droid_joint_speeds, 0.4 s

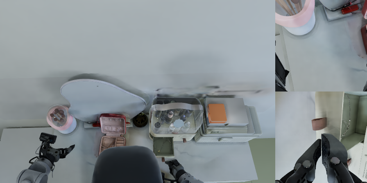R joints -126 -12 70 -137 -112 5 30, 260 -201 91, 67 36 -65, 70 -2 72, 0. L joints 109 -81 -123 -133 51 -30 -61, 353 347 202, 78 -21 -59, -25 -97 1, 121. Camera 76 -31 1299, 45 -1 -89, -3 -100 0

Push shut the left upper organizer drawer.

[0.46, -0.32, -0.02, 0.19, 0.11, -0.48, -0.14, 1.00, 0.00, 0.00, 0.00, 0.00, 0.00, 0.00, 0.00, 0.00]
